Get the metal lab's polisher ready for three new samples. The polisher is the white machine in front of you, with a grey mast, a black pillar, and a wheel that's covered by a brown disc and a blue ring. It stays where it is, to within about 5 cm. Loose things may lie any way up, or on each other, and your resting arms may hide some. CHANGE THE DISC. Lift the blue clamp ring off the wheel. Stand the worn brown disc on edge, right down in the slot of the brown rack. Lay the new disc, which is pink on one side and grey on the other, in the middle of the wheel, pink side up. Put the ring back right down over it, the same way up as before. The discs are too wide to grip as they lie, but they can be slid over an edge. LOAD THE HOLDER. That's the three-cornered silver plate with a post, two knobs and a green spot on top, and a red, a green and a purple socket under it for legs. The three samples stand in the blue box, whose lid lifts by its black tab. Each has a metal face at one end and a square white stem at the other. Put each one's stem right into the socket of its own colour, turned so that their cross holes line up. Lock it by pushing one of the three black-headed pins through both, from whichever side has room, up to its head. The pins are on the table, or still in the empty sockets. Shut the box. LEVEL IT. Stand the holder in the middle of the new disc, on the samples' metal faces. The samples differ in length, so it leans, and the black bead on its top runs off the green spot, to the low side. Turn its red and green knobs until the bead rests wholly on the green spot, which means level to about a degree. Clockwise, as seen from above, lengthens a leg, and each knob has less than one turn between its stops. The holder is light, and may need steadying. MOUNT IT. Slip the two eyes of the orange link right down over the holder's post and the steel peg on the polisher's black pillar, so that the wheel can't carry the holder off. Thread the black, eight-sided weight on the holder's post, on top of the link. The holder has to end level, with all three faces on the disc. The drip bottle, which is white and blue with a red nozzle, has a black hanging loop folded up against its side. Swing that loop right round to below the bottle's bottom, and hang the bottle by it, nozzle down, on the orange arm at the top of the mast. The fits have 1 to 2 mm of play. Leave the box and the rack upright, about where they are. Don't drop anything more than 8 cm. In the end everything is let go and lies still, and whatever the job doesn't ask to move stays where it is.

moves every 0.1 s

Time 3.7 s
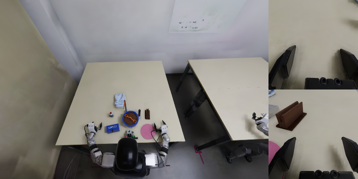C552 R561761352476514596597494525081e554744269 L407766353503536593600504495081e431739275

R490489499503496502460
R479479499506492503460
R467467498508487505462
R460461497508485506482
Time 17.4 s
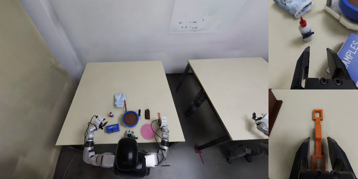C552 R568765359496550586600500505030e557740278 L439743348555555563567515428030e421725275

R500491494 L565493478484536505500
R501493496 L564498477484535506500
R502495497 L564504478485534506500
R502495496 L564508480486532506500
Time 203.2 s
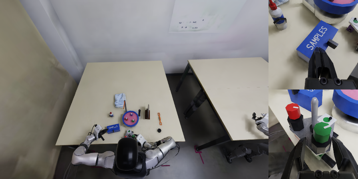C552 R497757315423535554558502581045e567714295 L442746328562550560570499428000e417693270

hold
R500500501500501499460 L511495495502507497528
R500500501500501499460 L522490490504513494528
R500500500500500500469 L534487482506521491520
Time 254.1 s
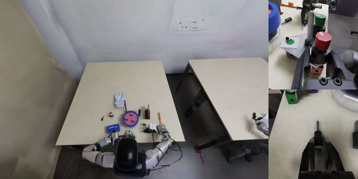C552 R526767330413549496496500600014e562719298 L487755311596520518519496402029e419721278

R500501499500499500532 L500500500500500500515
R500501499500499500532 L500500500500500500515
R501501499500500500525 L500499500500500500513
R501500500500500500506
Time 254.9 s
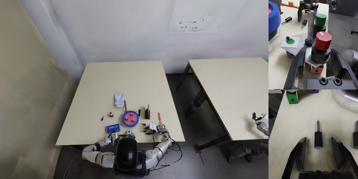C552 R526767330413548495495500600044e562719298 L487755311596520518519496402042e419721278

hold
R504497499 L498499499
R507493499 L497499499
R504483495499499501500 L487495498
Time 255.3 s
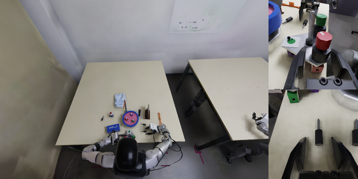C552 R528766330413549496495500600044e563718297 L486755311596520518519497402042e419719278

R497474490499497504500 L479492496
R476472479497494507500 L478491496
R458476469495491509500 L483491497
R450480466495490509500 L490494498
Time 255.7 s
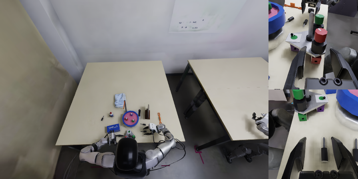C552 R521756325409541491491501600044e567710296 L479752310596520518519496402042e417715276

R451483467495491508500 L493497500
R463489474496493506500 L495498500
R473492480497495504500 L493499499
R485496488499497502500 L495499499
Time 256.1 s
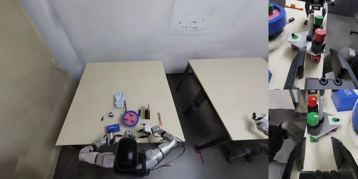C552 R509752317407534484485504599044e567707296 L478751310596520518519496402042e417714276

R490497491500497501500 L497500500
R493498493500497501500
R492497492500497501500
R494498494 L498501500
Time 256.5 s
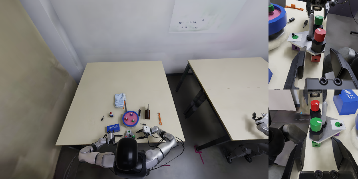C552 R507751316407532483483504598044e567707296 L477751310596519518519496402042e417714275

R495499495
R498500497
R498500496
R498500496
R498500496
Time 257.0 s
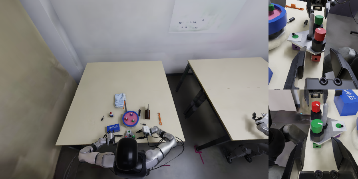C552 R506751316407532482483504598044e567707296 L477751310596520518519496402042e417714275

R498500497
R498500497
R498500497
R498500496
R498500496
R499500497
R499500498
R499500498
hold
R499500498
R499500498
R499500498
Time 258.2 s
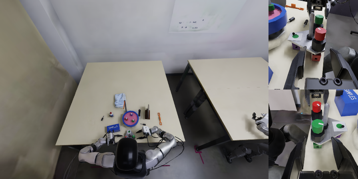C552 R506751315407532482482504598044e567707296 L477751310596520518519496402042e417714275

R499500498
hold
hold
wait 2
R495504499
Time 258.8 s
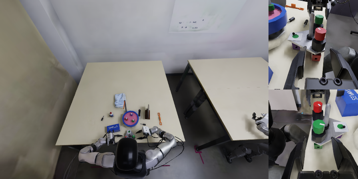C552 R506751315407532481481504598044e567707297 L477751310596520518519496402043e417714275

R489507498
R486510497501500500500
R488510497
R490509498
